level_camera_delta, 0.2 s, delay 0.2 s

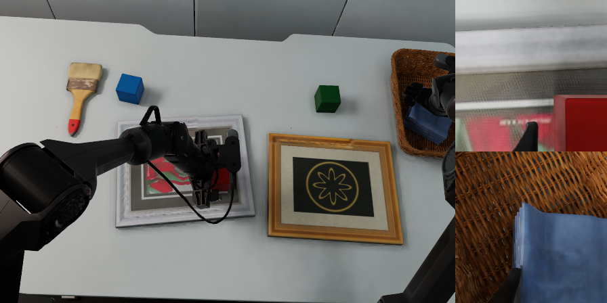R 549 778 485, 42 85 33, 82 -20 -53, 99. L 21 809 303, 40 92 1, 5 -1 -100, 84. Camera 852, 5 91 42, 100 -6 0

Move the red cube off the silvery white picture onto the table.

R506529495512500520501 L502505503501500500501
